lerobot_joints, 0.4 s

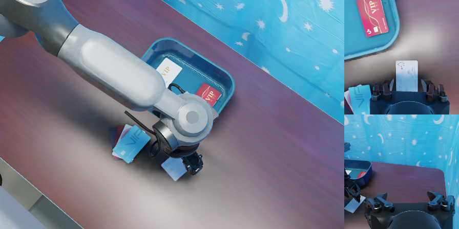R joints 43 -61 -106 137 41 -19 -17, 295 -335 228, 78 22 -59, 27 -96 0, 89. L joints -5 -81 74 -82 -150 20 -72, 362 -77 35, 0 0 -100, -16 -99 0, 65. Camera 166 -211 1092, 24 20 -95, 64 -77 0
{"right_j1.pos": 42.8, "right_j2.pos": -60.8, "right_j3.pos": -105.8, "right_j4.pos": 137.4, "right_j5.pos": 41.5, "right_j6.pos": -19.2, "right_j7.pos": -17.5, "right_grip.pos": 100, "left_j1.pos": -5.0, "left_j2.pos": -80.9, "left_j3.pos": 73.9, "left_j4.pos": -82.1, "left_j5.pos": -150.5, "left_j6.pos": 19.6, "left_j7.pos": -71.6, "left_grip.pos": 72}

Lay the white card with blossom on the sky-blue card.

{"right_j1.pos": 42.8, "right_j2.pos": -60.8, "right_j3.pos": -105.8, "right_j4.pos": 137.4, "right_j5.pos": 41.5, "right_j6.pos": -19.2, "right_j7.pos": -17.5, "right_grip.pos": 100, "left_j1.pos": -3.3, "left_j2.pos": -81.6, "left_j3.pos": 75.0, "left_j4.pos": -79.4, "left_j5.pos": -148.6, "left_j6.pos": 20.2, "left_j7.pos": -69.4, "left_grip.pos": 73}
